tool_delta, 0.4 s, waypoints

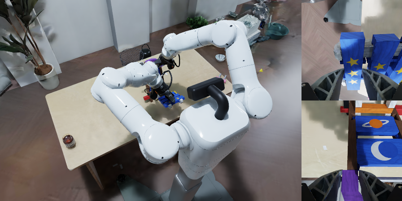R 63 886 987, -21 91 37, -87 0 -49, 24. L 127 939 749, 57 82 -5, -44 36 82, 26. Camera 1099, 0 78 62, 100 0 0

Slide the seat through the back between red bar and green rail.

R500500500500500500476 L501510500500500500474
